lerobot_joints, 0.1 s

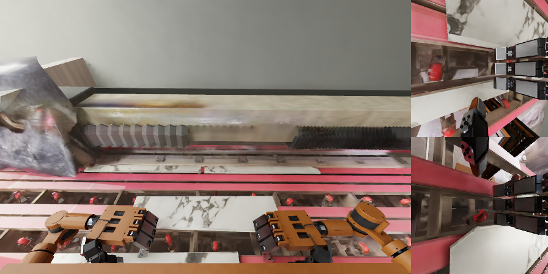R joints 103 -38 -117 -87 -34 -78 87, 194 -287 28, -31 -8 -95, -70 -65 29, 47, tips -132 -51 133, -147 -106 131, -125 -134 126, -101 -159 112. L joints -73 -63 -101 92 -117 -102 -87, 210 284 29, -27 12 -96, 63 -72 -27, 47, tips -133 59 130, -143 114 125, -118 140 123, -92 164 113. Torso joints 622. Base. Camera 84 1 716, 77 -1 -63, 0 -100 1
{"right_j1.pos": 102.9, "right_j2.pos": -38.0, "right_j3.pos": -116.9, "right_j4.pos": -87.2, "right_j5.pos": -33.9, "right_j6.pos": -77.8, "right_j7.pos": 87.4, "right_grip.pos": 42, "right_thumb_x.pos": -131.7, "right_thumb_y.pos": -51.4, "right_thumb_z.pos": 133.0, "right_index_x.pos": -146.8, "right_index_y.pos": -105.6, "right_index_z.pos": 131.4, "right_middle_x.pos": -125.3, "right_middle_y.pos": -134.0, "right_middle_z.pos": 125.9, "right_ring_x.pos": -101.5, "right_ring_y.pos": -158.5, "right_ring_z.pos": 112.5, "left_j1.pos": -72.6, "left_j2.pos": -62.6, "left_j3.pos": -101.3, "left_j4.pos": 91.9, "left_j5.pos": -117.3, "left_j6.pos": -102.5, "left_j7.pos": -87.4, "left_grip.pos": 39, "left_thumb_x.pos": -132.6, "left_thumb_y.pos": 58.8, "left_thumb_z.pos": 129.8, "left_index_x.pos": -142.5, "left_index_y.pos": 113.9, "left_index_z.pos": 124.6, "left_middle_x.pos": -117.5, "left_middle_y.pos": 140.0, "left_middle_z.pos": 123.1, "left_ring_x.pos": -91.8, "left_ring_y.pos": 163.7, "left_ring_z.pos": 113.5, "t1.pos": 622.5, "forward.pos": 0.0, "left.pos": 0.0, "turn_left.pos": 0.0}

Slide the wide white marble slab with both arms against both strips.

{"right_j1.pos": 103.1, "right_j2.pos": -38.2, "right_j3.pos": -116.8, "right_j4.pos": -87.1, "right_j5.pos": -34.1, "right_j6.pos": -78.0, "right_j7.pos": 86.8, "right_grip.pos": 41, "right_thumb_x.pos": -131.2, "right_thumb_y.pos": -51.3, "right_thumb_z.pos": 133.3, "right_index_x.pos": -145.9, "right_index_y.pos": -104.9, "right_index_z.pos": 131.4, "right_middle_x.pos": -124.8, "right_middle_y.pos": -133.5, "right_middle_z.pos": 125.5, "right_ring_x.pos": -101.5, "right_ring_y.pos": -158.6, "right_ring_z.pos": 112.7, "left_j1.pos": -72.7, "left_j2.pos": -62.6, "left_j3.pos": -101.3, "left_j4.pos": 91.7, "left_j5.pos": -117.4, "left_j6.pos": -102.5, "left_j7.pos": -87.4, "left_grip.pos": 39, "left_thumb_x.pos": -132.3, "left_thumb_y.pos": 58.6, "left_thumb_z.pos": 130.0, "left_index_x.pos": -142.3, "left_index_y.pos": 113.9, "left_index_z.pos": 125.4, "left_middle_x.pos": -117.6, "left_middle_y.pos": 140.0, "left_middle_z.pos": 123.0, "left_ring_x.pos": -91.8, "left_ring_y.pos": 163.5, "left_ring_z.pos": 113.0, "t1.pos": 622.5, "forward.pos": 0.0, "left.pos": 0.0, "turn_left.pos": 0.0}
